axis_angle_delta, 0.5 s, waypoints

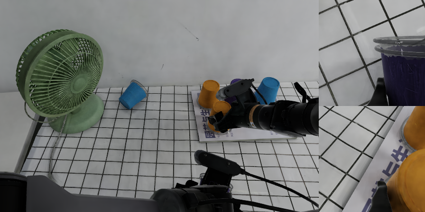R 440 -124 66, 63 37 -68, 51 -86 -1, 60. L 205 -61 48, 38 -17 -91, -44 -90 -1, 60. Camera 13 37 584, 67 2 -74, 0 -100 -3

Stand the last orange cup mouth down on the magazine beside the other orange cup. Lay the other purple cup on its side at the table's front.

right position: 0.5 0.9 -0.2; rotation: 0.18 -0.58 0.80 4.1; gripper: 4.2
left position: -0.4 -1.0 -1.4; rotation: -0.46 0.03 -0.89 2.3; gripper: 4.2
